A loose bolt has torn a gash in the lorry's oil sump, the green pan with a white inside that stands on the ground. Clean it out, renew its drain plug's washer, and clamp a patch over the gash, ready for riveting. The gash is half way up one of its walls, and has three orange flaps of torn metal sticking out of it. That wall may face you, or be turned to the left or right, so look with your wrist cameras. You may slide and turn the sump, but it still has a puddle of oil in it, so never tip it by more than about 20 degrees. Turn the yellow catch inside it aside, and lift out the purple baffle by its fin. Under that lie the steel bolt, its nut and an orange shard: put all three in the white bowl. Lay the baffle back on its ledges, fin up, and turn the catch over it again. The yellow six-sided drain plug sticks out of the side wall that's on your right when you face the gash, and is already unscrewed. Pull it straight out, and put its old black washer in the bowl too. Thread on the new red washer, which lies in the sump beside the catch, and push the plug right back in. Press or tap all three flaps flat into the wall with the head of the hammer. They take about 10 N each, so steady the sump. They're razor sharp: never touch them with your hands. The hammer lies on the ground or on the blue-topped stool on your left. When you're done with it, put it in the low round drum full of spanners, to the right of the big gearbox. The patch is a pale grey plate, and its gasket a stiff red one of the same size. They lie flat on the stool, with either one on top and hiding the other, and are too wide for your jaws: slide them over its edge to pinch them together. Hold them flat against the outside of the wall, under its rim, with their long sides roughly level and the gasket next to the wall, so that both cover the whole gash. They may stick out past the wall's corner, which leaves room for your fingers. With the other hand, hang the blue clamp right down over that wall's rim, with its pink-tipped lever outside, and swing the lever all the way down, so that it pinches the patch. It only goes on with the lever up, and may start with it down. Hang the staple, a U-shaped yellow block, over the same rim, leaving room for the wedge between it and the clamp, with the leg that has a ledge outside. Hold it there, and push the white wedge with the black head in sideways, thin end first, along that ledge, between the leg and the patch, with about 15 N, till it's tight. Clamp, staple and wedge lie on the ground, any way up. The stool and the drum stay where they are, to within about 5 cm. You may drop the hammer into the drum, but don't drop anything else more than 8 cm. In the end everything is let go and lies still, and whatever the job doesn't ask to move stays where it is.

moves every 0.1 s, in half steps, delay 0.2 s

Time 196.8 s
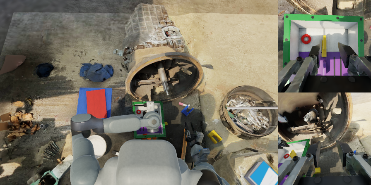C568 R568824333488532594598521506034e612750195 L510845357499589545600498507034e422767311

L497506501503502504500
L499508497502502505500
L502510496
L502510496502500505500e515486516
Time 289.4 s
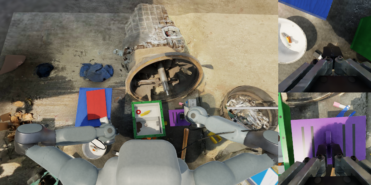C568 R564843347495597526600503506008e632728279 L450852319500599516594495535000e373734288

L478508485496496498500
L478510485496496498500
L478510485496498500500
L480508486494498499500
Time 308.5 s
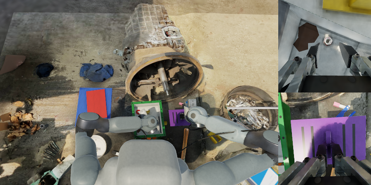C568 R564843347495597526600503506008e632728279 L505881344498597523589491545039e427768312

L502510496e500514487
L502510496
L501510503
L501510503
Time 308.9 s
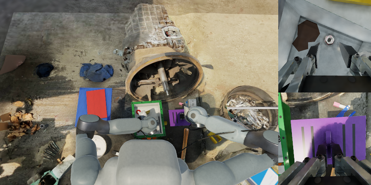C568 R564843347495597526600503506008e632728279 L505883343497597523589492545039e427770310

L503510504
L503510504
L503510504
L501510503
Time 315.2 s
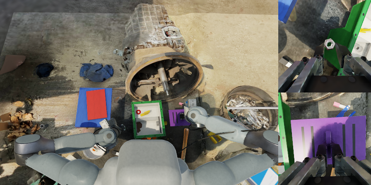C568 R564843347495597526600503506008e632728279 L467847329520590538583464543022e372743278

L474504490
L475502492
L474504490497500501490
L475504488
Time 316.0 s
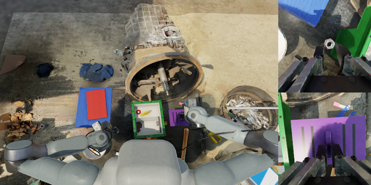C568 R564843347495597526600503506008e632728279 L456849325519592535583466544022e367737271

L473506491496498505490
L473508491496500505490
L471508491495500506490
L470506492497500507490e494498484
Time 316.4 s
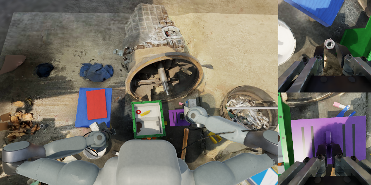C568 R564843347495597526600503506008e632728279 L451850322516593532584470546022e366735269

L476504495497500505490e495498482
L475508492496498505490
L472508493495498506490
L470508492494500508490
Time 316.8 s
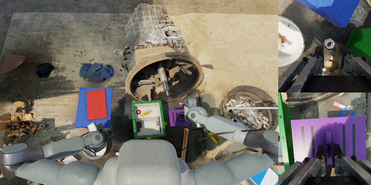C568 R564843347495597526600503506008e632728279 L446852320512595529585475547022e365734267

L472508493494500508490
L471506495495500506490
L472508493495500506490
L470508492494498508490
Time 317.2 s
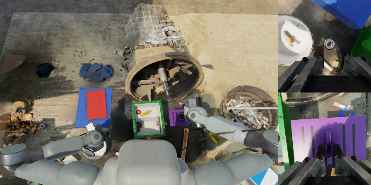C568 R564843347495597526600503506008e632728279 L440854317506597524586482548022e365733267

L478506496495498506490
L479506497495500506490
L476506495494500508490
L476508495494500508490
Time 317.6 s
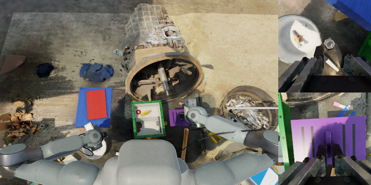C568 R564843347495597526600503506008e632728279 L435855316502598520586488549022e365733267

L476508495494500508490
L475508492494500508490
L475508492494500508490
L475508492492500507490
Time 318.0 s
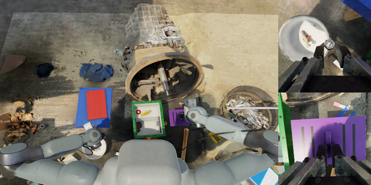C568 R564843347495597526600503506008e632728279 L430857313496599515587496549022e365733267

L485504499
L484506501497500505490e503510495
L480512495495500506490e502514496
L479516492495498506490
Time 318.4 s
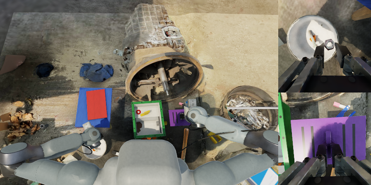C568 R564843347495597526600503506008e632728279 L425858312491599511587502549022e365734267

L477514493495498506490
L477514493494500508490
L476516491492500507490
L478514491492500507490
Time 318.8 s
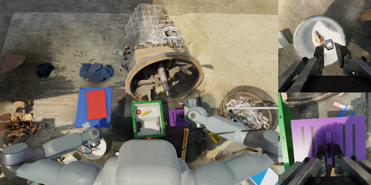C568 R564843347495597526600503506008e632728279 L421861310486599507586509550022e366736268

L479510497495500506490
L490516502
L491524500499500502490
L490528497498500504490
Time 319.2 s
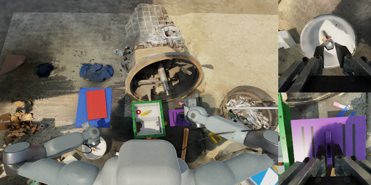C568 R564843347495597526600503506008e632728279 L417864308483598503586513549022e367738269

L491528496
L492528498498498504490
L490530497
L492528498496500503490
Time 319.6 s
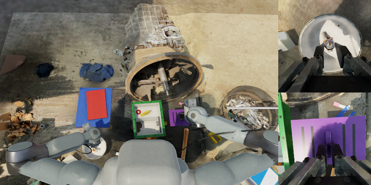C568 R564843347495597526600503506008e632728279 L416871307481598502586516549022e368741270

L490524497
L496522500e507520495
L498522499e505520494
L500522500
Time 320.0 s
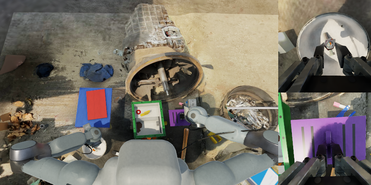C568 R564843347495597526600503506008e632728279 L414875307480598500586518549022e370744271

L500518504
L498516504
L499516502
L499514502
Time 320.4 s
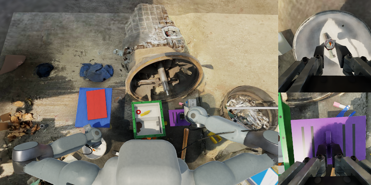C568 R564843347495597526600503506008e632728279 L414879307480598500585518549022e371746271

L499512502
L499512502
L500512500
L501510503
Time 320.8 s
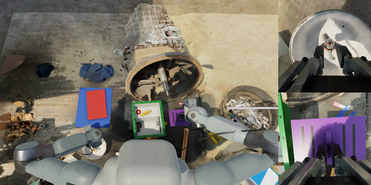C568 R564843347495597526600503506008e632728279 L414882307480598500585518549022e372748271

L501510503
L499510502
L500510500
L499510502
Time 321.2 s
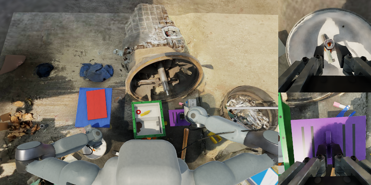C568 R564843347495597526600503506008e632728279 L414883307480598500585518549022e372749272

L501510503
L500512500
L502512496
L501510494
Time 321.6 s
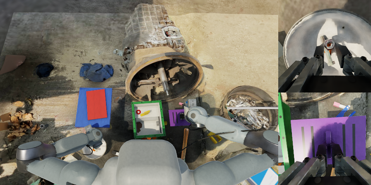C568 R564843347495597526600503506008e632728279 L414885308480598501585517549022e373750272

L502508492
L502506492
hold
hold
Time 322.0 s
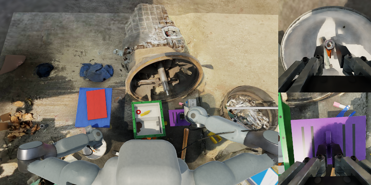C568 R564843347495597526600503506008e632728279 L414886307480598500585518549022e373750272

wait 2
R487500498 L499500502500500500516
R475500497500500504493 L499500502500500500516
R465498494499498506493 L499500502500500500514
R469498494 L502500501500500500505
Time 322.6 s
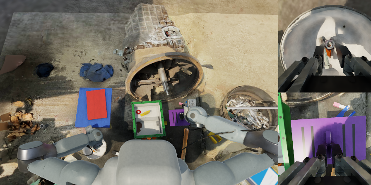C568 R561843347494596526600505506008e631729280 L414886307480598500585518549034e373751272

R467496495500500504493
R467498495
R469498494500498504493
R476498495
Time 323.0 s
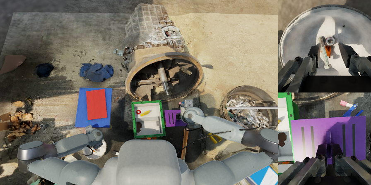C568 R555843346492596525600507506008e630730282 L414886307480598500585518549037e373751272

R479498497500500504493
R472498498
R467498495500500504493
R465496494
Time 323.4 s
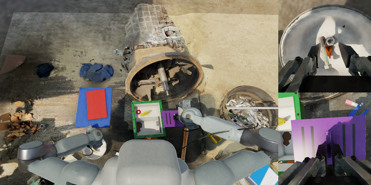C568 R552842345490596525599509506008e629731283 L414886307480598500585518549037e373751272

R469496494498498504493
R467496495499498506493
R469498496
R478498496
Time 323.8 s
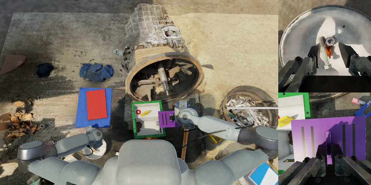C568 R545842345487596525599512507008e628733285 L414886307480598500585518549037e373751272

R476498495500498504493 L500488500
R475498497 L500476500
R469498494500500504493 L499470502
R469496494 L500470500
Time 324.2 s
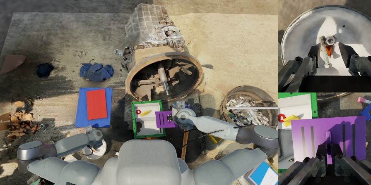C568 R541842344485596525599514507008e627734287 L414884307479598500585518549037e373749272

R471498495498500504493 L502470501
R469498496499498506493 L502470501
R472498498 L502468501
R478498496 L500472500
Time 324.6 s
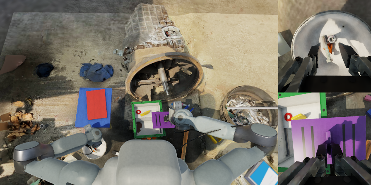C568 R535841343481595524598517508008e625735289 L414878307479598500585518549037e371746271

R473498496500500504493 L502472501502502501500
R471498495e493520501 L504472502
R471498495498500504493e491520500 L505470503502504501500
R468496493499498506493 L503470504e492492485
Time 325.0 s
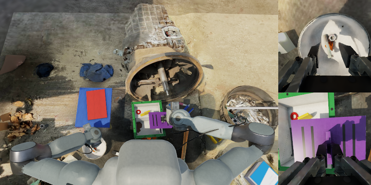C568 R529841342479595524598519507008e623738291 L414872307479598501586518548037e369743269

R471498495 L503470504503504499500e493492483
R471498495 L504472502
R469496496500500504493 L503472499502504501500
R473496496 L504474502
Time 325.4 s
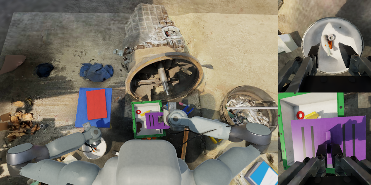C568 R524841341477594524597521508008e622740291 L415866308479598502586518547037e368741268

R474498494498500504493 L505476504502506501500
R468498493497498505493 L507478508504510502500
R469498496 L508478511505510503500
R472498498500500504493e488520501 L508478506504510502500
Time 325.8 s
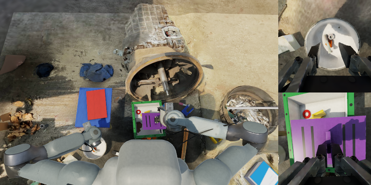C568 R518840340474594523597525508008e620743293 L416861309478597505588518544037e367739267

R470498497e489522499 L505478507503510504500
R471500495500500504493 L505480507505510504500
R469498496 L510480507505510503500
R483498498 L508486502502506501500
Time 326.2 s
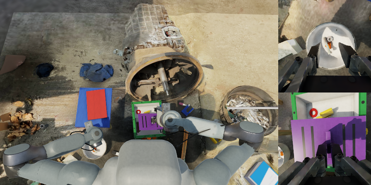C568 R512840339471593523596527509008e617745294 L417857312476596510590519538037e367738267

R491498500 L505486507504510502500
L507480512507514503500
L513478511507514503500
L513478511507516503500
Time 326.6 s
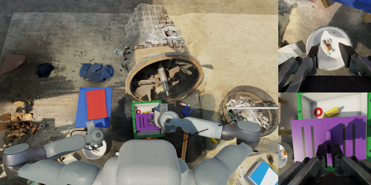C568 R510840339471593523596528509008e616747295 L418853314475596515593519532037e366738267

L509482509505512503500
L510482507505512504500
L510480511506514505500
L516478512505516503500
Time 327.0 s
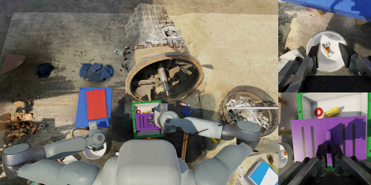C568 R510840339471593523596528508008e616747295 L421849317474594523595521524037e366737267

L514478511505516503500
L509482509505512503500
L509484509505512503500
L509480513506514505500
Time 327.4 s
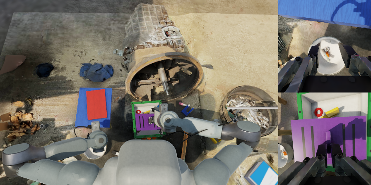C568 R510840339471593523596528508008e616747295 L423845319475592530596522515037e366737268

L512478512506516505500
L516478512505516503500
L512484508504512502500
L508486511505512503500
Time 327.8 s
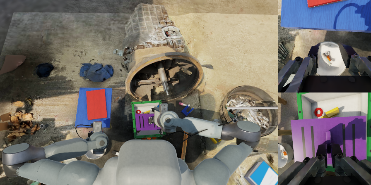C568 R510840339471593523596528508008e616747295 L425841322475590536597524507037e366737268

L512484512505516503500
L515484514505518503500
L515482516505516503500
L509490509502510501500
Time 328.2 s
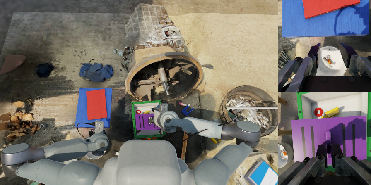C568 R510840339471593523596528508008e616747295 L428837326478588543596526496037e366736268

L510490511502512501500
L512488517504516502500
L515486519505518503500
L515486516505518504500
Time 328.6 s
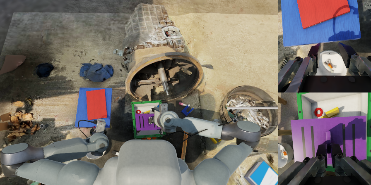C568 R510840339471593523596528508008e616747295 L430835329481587546596527489037e366735268

L516488517502520501500
L517490519502520501500
L512490521503518504500
L515492519502518501500
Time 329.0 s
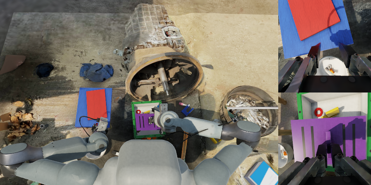C568 R510840339471593523596528508008e616747295 L434832333487585551593529476037e365733268

L515494520502518501500
L512496521501518503500
L515496520499518502500
L515496520500518500500
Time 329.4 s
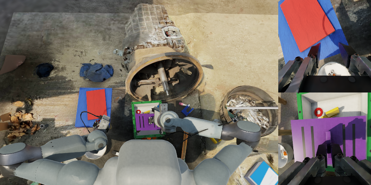C568 R510840339471593523596528508008e616747295 L438831337493584553588530464037e365732268

L513498524500518500500
L509500522499518502500
L511500523499518502500
L512502521500518500500
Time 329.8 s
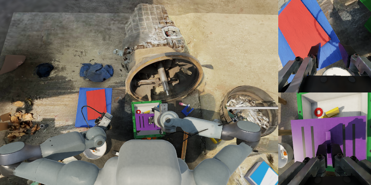C568 R510840339471593523596528508008e616747295 L443830342502585553581529450037e365730269

L513502524500518500500
L512506521497516501500
L513504524497516501500e504488524
L514504522497518501500e504486524
